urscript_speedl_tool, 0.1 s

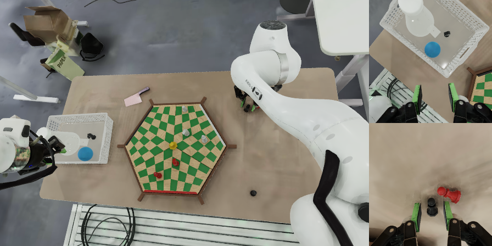R 97 832 370, -14 96 -25, 87 0 -50, 35. L -542 610 148, -17 97 20, 76 0 65, 43. Camera 853, -18 92 35, 98 19 0

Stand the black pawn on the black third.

speedl(in_tool([-0.002, 0.000, 0.011, -0.03, -0.01, -0.01]), a=5) # right
rq_move(255) # right
speedl(in_tool([0.000, 0.000, 0.000, 0.00, 0.00, 0.00]), a=5) # left
rq_move(121) # left
